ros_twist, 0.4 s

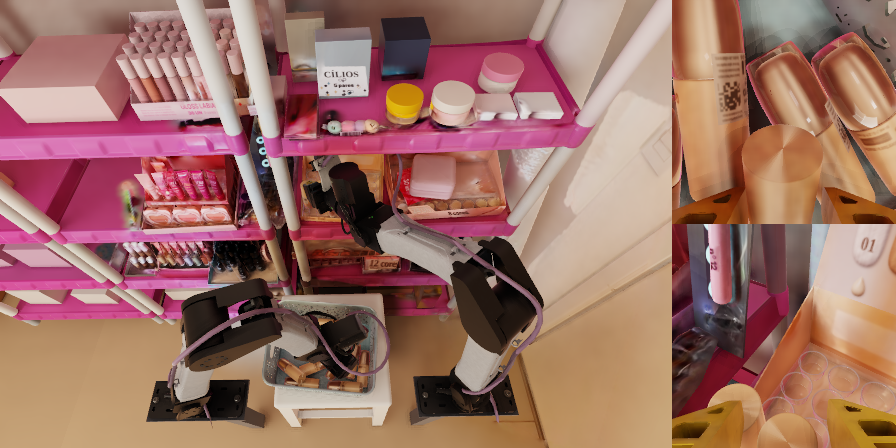R 436 19 106, 80 47 -36, 50 -86 0, 37. L 97 -25 -200, 0 -27 -96, -70 -69 19, 31. Camera -101 -27 742, 55 1 -84, -1 -100 -2

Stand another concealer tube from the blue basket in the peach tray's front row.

right_twist: {linear: {x: 0.002, y: 0.001, z: 0.024}, angular: {x: 0.05, y: -0.09, z: 0.00}}
right_gripper: {position: 0.037}
left_twist: {linear: {x: 0.002, y: 0.002, z: 0.000}, angular: {x: 0.00, y: 0.00, z: 0.01}}
left_gripper: {position: 0.013}
